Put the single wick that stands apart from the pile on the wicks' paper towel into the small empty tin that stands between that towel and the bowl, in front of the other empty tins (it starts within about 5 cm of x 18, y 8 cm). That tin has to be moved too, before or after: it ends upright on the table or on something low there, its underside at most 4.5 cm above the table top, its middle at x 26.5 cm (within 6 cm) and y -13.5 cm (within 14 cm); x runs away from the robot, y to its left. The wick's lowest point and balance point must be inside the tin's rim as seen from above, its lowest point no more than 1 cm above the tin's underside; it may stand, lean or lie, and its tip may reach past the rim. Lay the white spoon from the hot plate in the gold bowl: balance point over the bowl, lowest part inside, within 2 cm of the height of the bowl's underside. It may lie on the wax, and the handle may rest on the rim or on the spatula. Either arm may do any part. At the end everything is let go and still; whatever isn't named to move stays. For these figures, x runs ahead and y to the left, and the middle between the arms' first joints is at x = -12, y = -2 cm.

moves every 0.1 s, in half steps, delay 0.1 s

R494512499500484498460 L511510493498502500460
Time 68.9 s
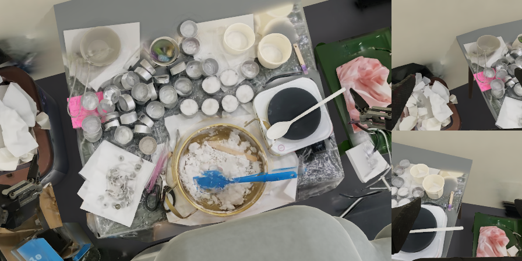C581 R578763316466560572590500543101e595724173 L415760287507555583600502491100e451719141

R488522497498468496460 L519522488496502500460
R494532497497464494460e598472542 L532532481494504499460
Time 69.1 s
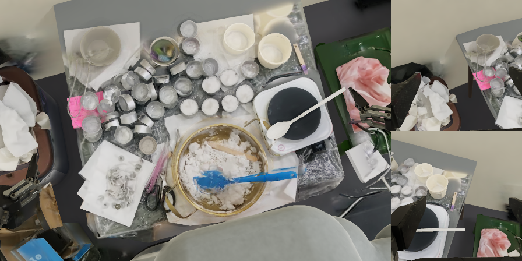C581 R577764316460560570586499550081e599723175 L416761286507556583599502490082e451718141

R494532497497464492460e594470547 L536536479494504501460e486454477
R491536493495462493470 L543540476492504501465e480448474
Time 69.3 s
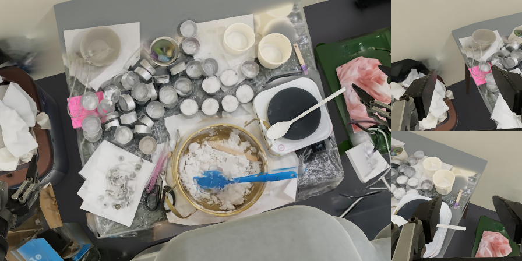C581 R576766316453561564579497561054e608721180 L418764285508557582599502489054e452715139

R492534495497462494483 L551546471490508499478
R494532499499464494495 L549546473492508499492
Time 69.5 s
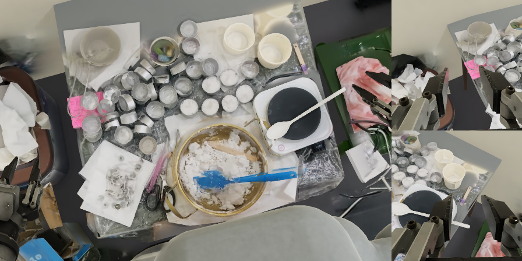C581 R575769315446563555569496572033e616719185 L423768282509560580599503487031e450710137

R492532499497464494500 L545546472492506499500
R492532497497464494500 L545548470492504499500e491468487
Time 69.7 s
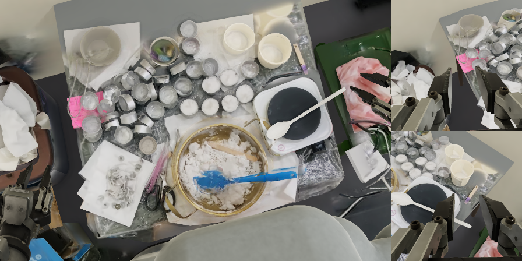C581 R574772315440565547559495581031e623717192 L427773280511562578599502484026e450708136

R492530499499462494500 L547546472492504499500e485468488
R492532499497462494500 L549550469490506499500
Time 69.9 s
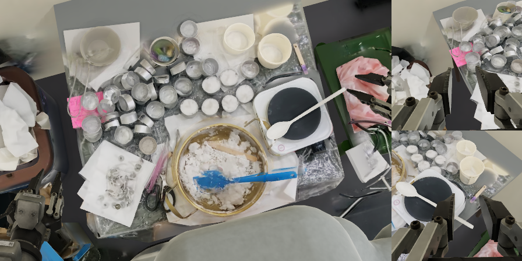C581 R572775315435567536544494590031e630716201 L433778276512564576598502483026e450705134

R492532499497464494500 L547548472490506499500
R492532499499464494500 L545548472490506499500
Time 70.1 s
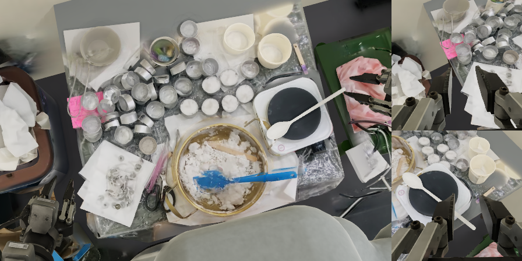C581 R571778315432568526531494595031e634714209 L437783274513567573598502481026e449703134

R492532497499462494500 L547546472492506499500
R494530499497462494500 L545546472492506499500
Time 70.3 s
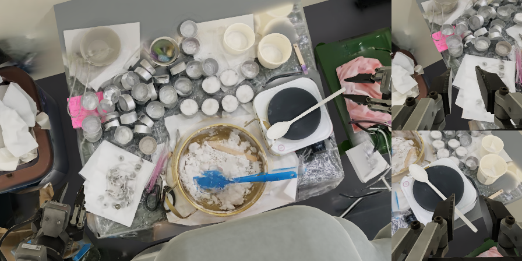C581 R570780315431569519521494598031e637713215 L440787272514569571598502479026e449702133

R494530499497464494500 L543548474492504499500e486492499
R494530501499464494500e528460599 L539544476492504499500e484496500
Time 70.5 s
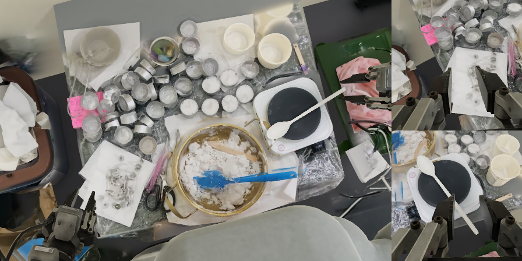C581 R570783314430571509507495600031e640711224 L444791269515570569597501477026e449702133

R492532499499462492500e522460603 L539542476492506499500
R500520500497478494500 L521526486
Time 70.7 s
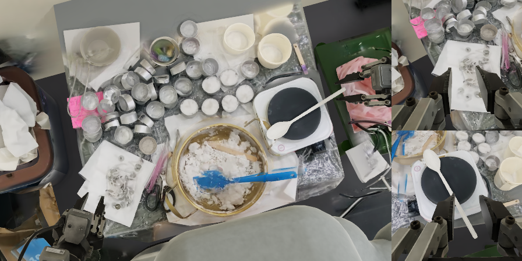C581 R569786315431572499493495600031e642708233 L448796267517572567597500475026e448702133

R498520500496480496500 L517524492496502500500
R496522498498472496500 L517526492
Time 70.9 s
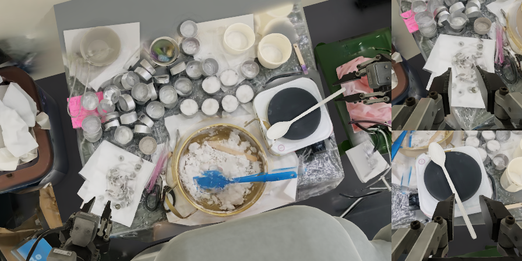C581 R568788314433574493485496599031e643707240 L450798265517573566597500474026e447702133

R496516504500478496500e499492554 L515520491498502500500
R495514506500482498500e497492552 L511518495496502500500
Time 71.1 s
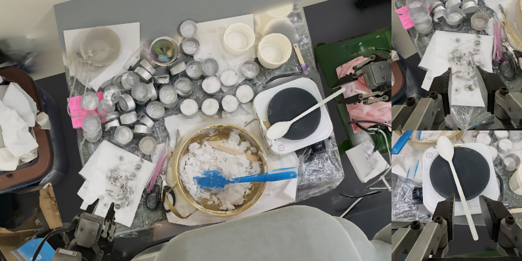C581 R568790314435575486475497597031e642708245 L452801264518574565597500474026e447703134

R502518500498478496500 L508518497
R498518502498478496500 L510518497
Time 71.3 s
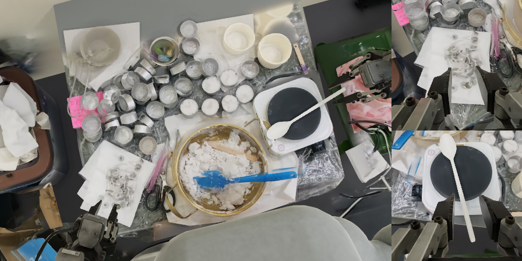C581 R568791314437575481468497595031e641708250 L453802264518575564596499473026e447703134

R495510506500486498500e492498535 L506512497
R497508506500488498500e499486534 L504508500498502500500e488504503
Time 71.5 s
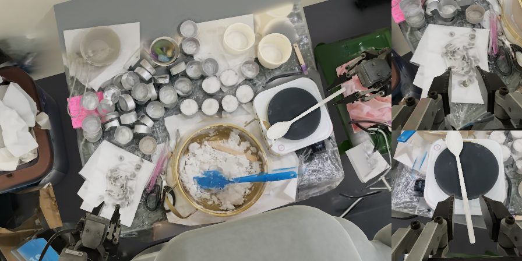C581 R567793314439576476462498592031e639710253 L454804263518575563596499473026e447704134

R504512500498486496500 L502508502e485506505
R500514500498486498500 L502508502
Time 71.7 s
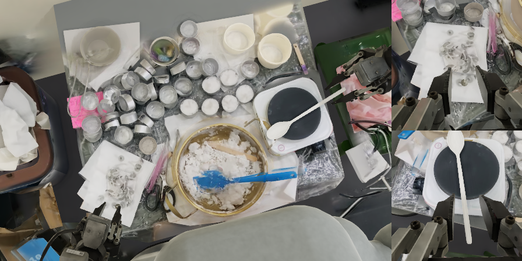C581 R567794315441577474457498590031e639710257 L454805263519576563596499472026e446704134

R498514502500486498500e491500531 L502510498
R500512502500486498500e492490535 L500510500
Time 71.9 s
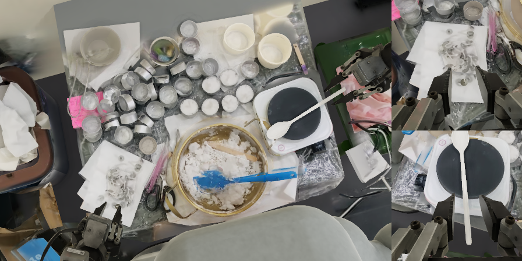C581 R567795314443577470453499588031e638711259 L455806263519576562596499472026e446704135

R504506500500490498500 L500506502
hold
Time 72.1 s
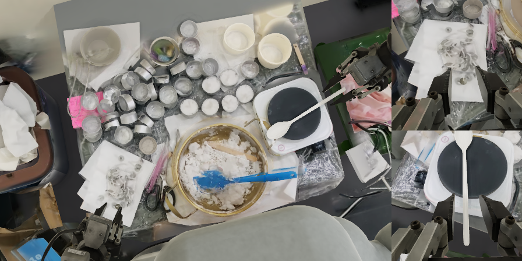C581 R567796315445577468449499586031e637710262 L455807263519576562596499472026e446705135

hold
hold
